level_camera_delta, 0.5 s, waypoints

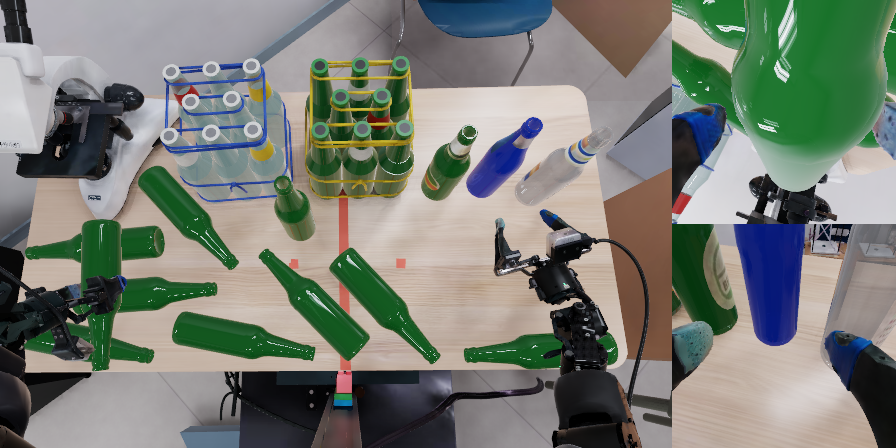R 314 752 198, -24 27 93, 97 1 25, 77. L -440 772 85, 24 86 44, -94 32 -11, 91. Camera 873, -2 97 25, 100 2 0

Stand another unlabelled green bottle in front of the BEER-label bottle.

R500500500500500500501 L500501499501500501445
